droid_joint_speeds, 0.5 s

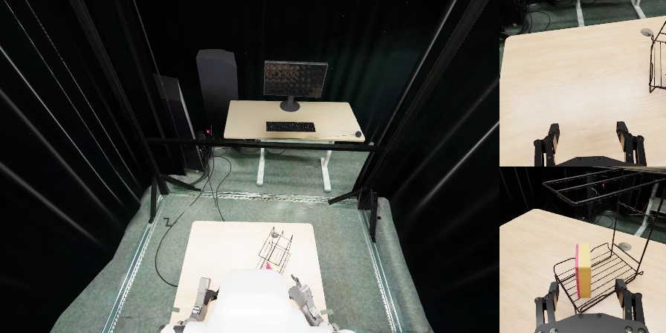R joints -41 22 -9 -101 8 -20 16, 294 -134 181, 81 53 -24, 55 -84 0, 72. L joints 58 16 1 -129 -11 15 1, 261 218 186, 80 -14 -58, -16 -99 2, 72. Camera -56 5 1369, 68 4 -73, 4 -100 -2

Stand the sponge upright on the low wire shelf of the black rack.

done
